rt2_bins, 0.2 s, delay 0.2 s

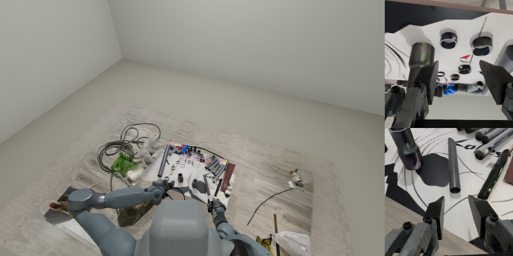R 352 -184 52, 81 13 -58, 15 -99 0, 31. L 466 105 66, 60 -17 -78, 24 97 -3, 51. Camera -88 -18 1243, 68 -3 -74, 0 -100 3

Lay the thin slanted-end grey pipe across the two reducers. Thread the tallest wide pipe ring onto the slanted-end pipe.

0 128 128 128 128 128 128 180 129 133 127 131 134 131 125
